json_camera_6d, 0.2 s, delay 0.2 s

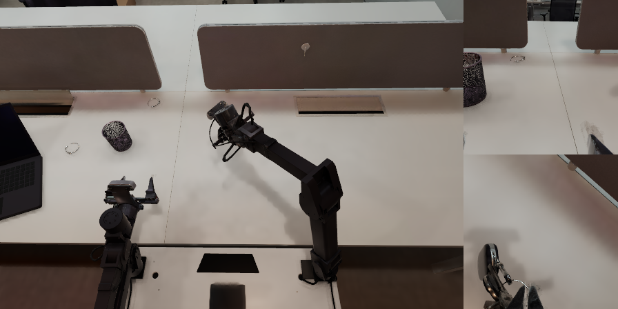R -3 -99 986, -11 -25 96, 78 -62 -7, 2. L -311 85 911, 5 -80 60, 100 1 -6, 88. Camera 956, -2 -52 -86
{"right": {"position": [-0.003, -0.099, 0.986], "rotation": [-0.613, -0.744, -0.266, 0.782, -0.619, -0.069], "gripper": 0.002}, "left": {"position": [-0.311, 0.085, 0.911], "rotation": [-0.045, -0.605, -0.795, 0.998, 0.009, -0.063], "gripper": 0.088}}

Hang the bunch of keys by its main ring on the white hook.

{"right": {"position": [0.099, -0.163, 0.987], "rotation": [-0.626, -0.616, -0.477, 0.774, -0.565, -0.286], "gripper": 0.000}, "left": {"position": [-0.310, 0.085, 0.910], "rotation": [-0.045, -0.604, -0.795, 0.998, 0.009, -0.063], "gripper": 0.088}}
